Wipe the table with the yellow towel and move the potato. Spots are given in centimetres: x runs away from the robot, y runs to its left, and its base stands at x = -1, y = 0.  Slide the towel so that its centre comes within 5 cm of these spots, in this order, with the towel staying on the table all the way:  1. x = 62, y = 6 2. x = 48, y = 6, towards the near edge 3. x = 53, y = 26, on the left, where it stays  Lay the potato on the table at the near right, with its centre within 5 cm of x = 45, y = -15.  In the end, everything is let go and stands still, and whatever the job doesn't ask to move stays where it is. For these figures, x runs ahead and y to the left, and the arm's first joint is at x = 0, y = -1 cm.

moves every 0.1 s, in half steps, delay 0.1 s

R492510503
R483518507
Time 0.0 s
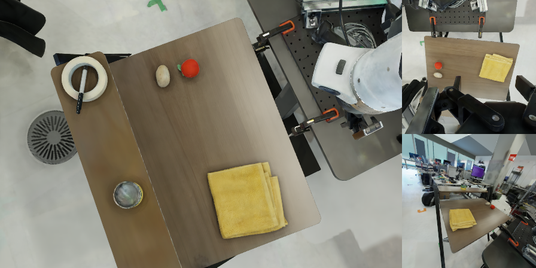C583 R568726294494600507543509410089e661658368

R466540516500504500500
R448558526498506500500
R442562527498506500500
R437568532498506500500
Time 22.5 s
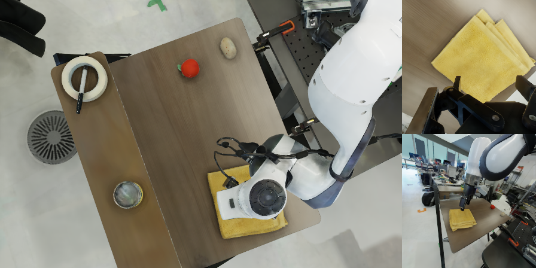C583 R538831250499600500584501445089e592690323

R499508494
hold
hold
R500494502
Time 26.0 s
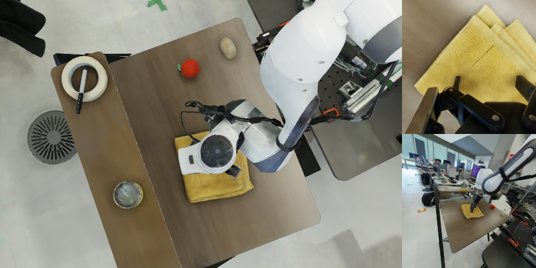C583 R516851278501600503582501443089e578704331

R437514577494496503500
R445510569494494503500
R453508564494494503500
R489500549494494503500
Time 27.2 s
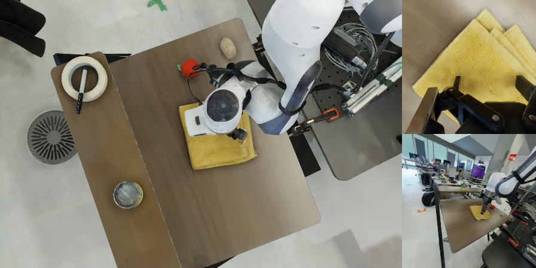C583 R523851300502600502583499444089e578695342

R601494541
R583500511
R566508484
R543508447497500505500
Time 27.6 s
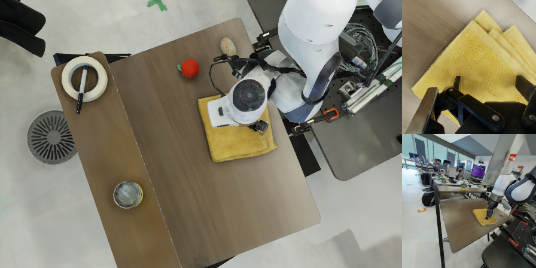C583 R536851304502600502583499444089e582690341

R528508422497500505500
R519508405497500505500
R512508396
R505510393
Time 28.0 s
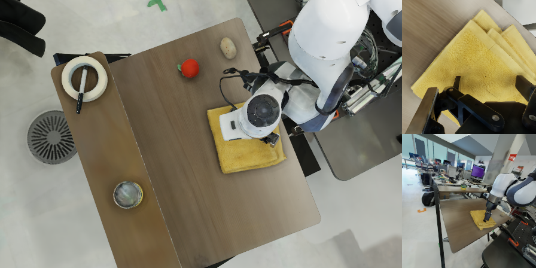C583 R543851295501600501584500445089e585690335

R501514394
R501516396
R501518394
R503518392
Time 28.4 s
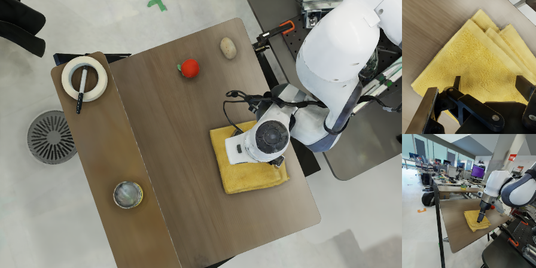C583 R545850280499600501584501446089e587691329

R504520398
R499520419
R500520431
R498520442
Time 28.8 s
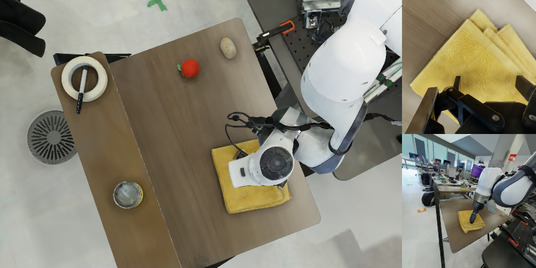C583 R546850267499600501584501446089e589694323

R496518446
R499518449
R500516453
R500516465
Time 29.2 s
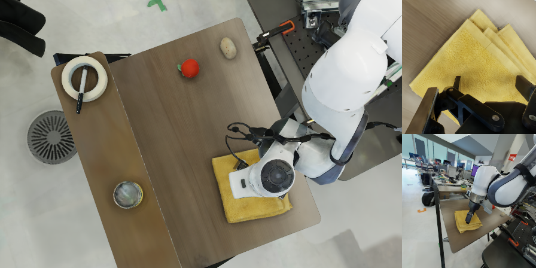C583 R546850261499600501584501446089e589696320

R499516470
R499516472
R499516470
R500516467
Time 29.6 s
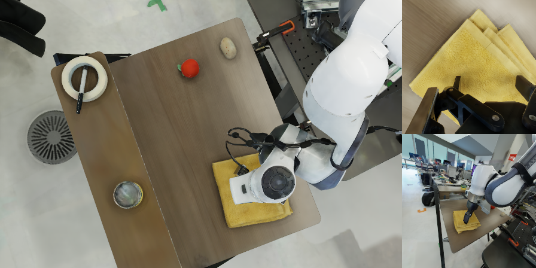C583 R547850258499600501584501446089e590697319

R500516467
R501516473
R500516480
R499516484
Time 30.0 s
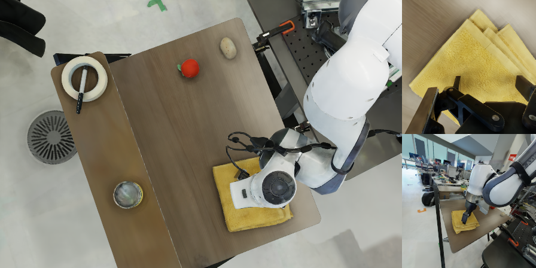C583 R547850256499600501584502446089e590698318

R498516488
R498516488
R498514488
R501510492
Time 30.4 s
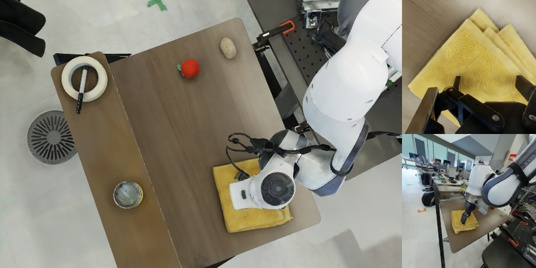C583 R547851255500600501583501444089e590699318

R501508494
R502508498
R502508502
R502506502
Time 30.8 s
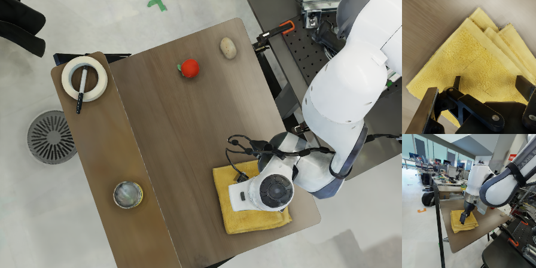C583 R547852254500600501583500444089e590700317

R502506502
R502506502
R502506502
R502506502
R502506502
R502506502
R502506502
R502496502
R503488504
R503474504
R503460504
R503430506
R502402510
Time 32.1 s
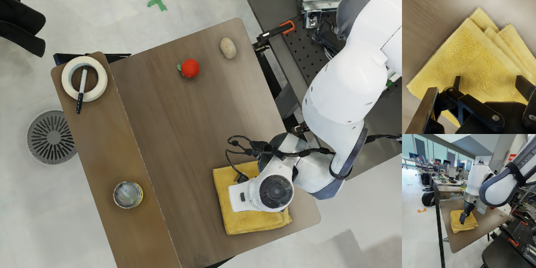C583 R547851253500600500583500444089e590699317

R503368518
R507344529
R511342541
R517348548
